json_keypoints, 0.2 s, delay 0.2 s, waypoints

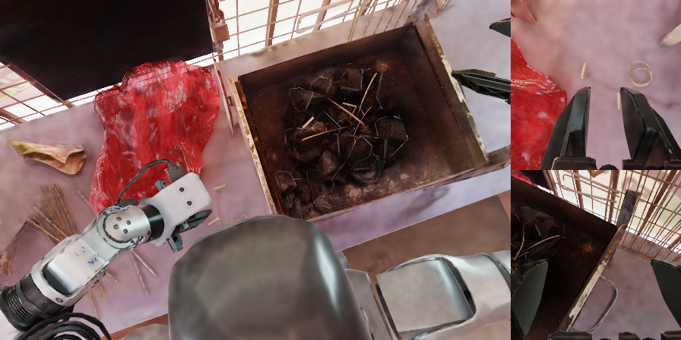R 244 -338 240, 67 43 -60, 52 -86 -4, 82. L 181 66 79, 11 -60 -79, -98 -22 3, 23. Camera 103 3 691, 17 -5 -98, -30 -96 0
{"right": {"points": [162.9, -389.7, 311.5, 217.5, -294.1, 241.8, 270.0, -381.2, 237.6]}, "left": {"points": [168.1, 138.7, 174.2, 160.4, 61.7, 80.0, 202.6, 71.0, 78.8]}}

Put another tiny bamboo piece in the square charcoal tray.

{"right": {"points": [163.0, -389.6, 311.6, 217.5, -294.0, 241.8, 270.1, -381.1, 237.7]}, "left": {"points": [143.9, 152.4, 148.8, 140.9, 78.6, 51.7, 182.9, 90.0, 51.5]}}
